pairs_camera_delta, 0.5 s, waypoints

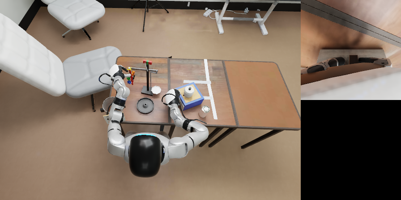R 190 6 1172, 48 21 85, -40 -81 43, 24, tips -19 117 168, -20 152 173, -20 111 95, -39 113 88, -57 125 83. L -146 -180 1097, 62 -6 79, -57 -72 39, 23, tips 5 117 169, 5 152 171, 13 112 98, 34 115 95, 53 125 92. Camera 1067, 0 -49 -87

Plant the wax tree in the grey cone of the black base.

R: position x=-27 y=+2 z=-11 rotation rx=+0.6 ry=-0.5 rz=-0.8 grip=+8 thumb thumb_x=+0 thumb_y=+0 thumb_z=+0 index index_x=+0 index_y=+0 index_z=+0 little little_x=+0 little_y=+0 little_z=+0 | L: position x=+11 y=-6 z=+7 rotation rx=+0.4 ry=+1.0 rz=-0.1 grip=+2 thumb thumb_x=+0 thumb_y=+0 thumb_z=+0 index index_x=+0 index_y=-1 index_z=+0
